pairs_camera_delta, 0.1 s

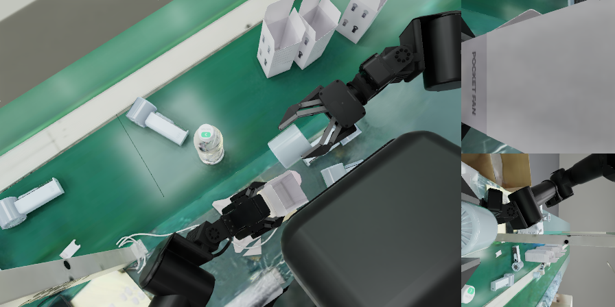R 113 -23 654, -79 60 9, -59 -80 14, 57. L 96 109 856, 71 -29 64, 50 85 -17, 69. Camera 950, 0 -20 -98

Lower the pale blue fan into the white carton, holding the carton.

R: position x=+25 y=+26 z=-12 rotation rx=-4.0 ry=-3.2 rz=+3.2 grip=-41 | L: rotation rx=+0.0 ry=+0.0 rz=-0.1 grip=-41
